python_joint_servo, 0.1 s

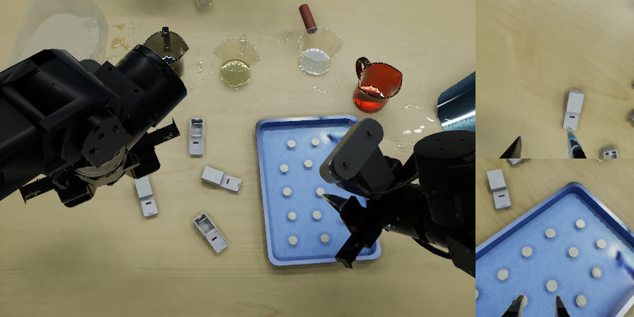R joints 25 61 26 -13 -18 -20, 237 -137 64, 44 55 -71, 78 -63 0, 21. L joints -41 89 72 -66 -13 -67, 244 137 103, 23 10 -97, 44 -90 1, 33. Camera 2 12 711, 40 -4 -92, 0 -100 4
right.servo_j([0.435, 1.060, 0.461, -0.221, -0.307, -0.345])
right.gripper.move(0.021)
left.servo_j([-0.719, 1.546, 1.251, -1.157, -0.225, -1.169])
left.gripper.move(0.033)

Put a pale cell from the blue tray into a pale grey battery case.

right.servo_j([0.471, 1.123, 0.512, -0.257, -0.319, -0.385])
right.gripper.move(0.020)
left.servo_j([-0.683, 1.668, 1.377, -1.255, -0.050, -1.188])
left.gripper.move(0.032)
